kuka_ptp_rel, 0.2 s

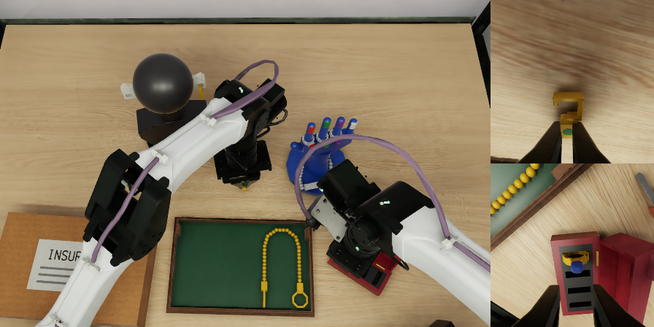R joints 33 78 49 -61 1 -18, 183 -194 81, 3 -2 -100, 77 -63 4, 24. L joints -39 145 126 -77 9 -50, 339 -8 19, -18 -4 -98, 17 -98 1, 10. Camera 6 -1 871, 40 -1 -92, -1 -100 1

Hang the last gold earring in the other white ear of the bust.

R: GRIP(23.8)
L: PTP_REL {A1 -0.14, A2 -8.94, A3 -11.33, A4 5.51, A5 0.04, A6 2.21}
L: GRIP(0.0)
